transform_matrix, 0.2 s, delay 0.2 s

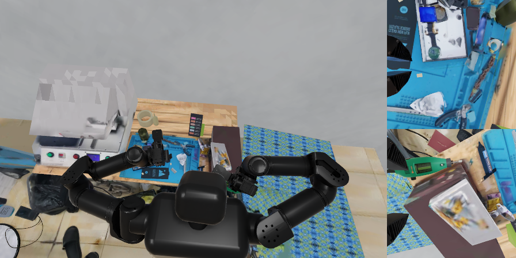R 250 -175 189, 44 -4 -90, 82 -40 42, 61. L 341 192 101, 25 -2 -97, 20 -98 7, 15. Camera -111 25 1190, 52 2 -85, 8 -100 3
right matrix: 0.373 0.817 0.440 0.250 0.916 -0.400 -0.036 -0.175 0.147 0.416 -0.897 0.189; gripper: 0.061
left matrix: 0.947 0.202 0.251 0.341 0.214 -0.977 -0.021 0.192 0.241 0.073 -0.968 0.101; gripper: 0.015

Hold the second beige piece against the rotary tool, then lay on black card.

right matrix: 0.329 0.841 0.430 0.228 0.943 -0.316 -0.103 -0.171 0.049 0.439 -0.897 0.132; gripper: 0.060
left matrix: 0.958 0.273 0.086 0.349 0.274 -0.962 0.003 0.175 0.084 0.020 -0.996 0.082; gripper: 0.014
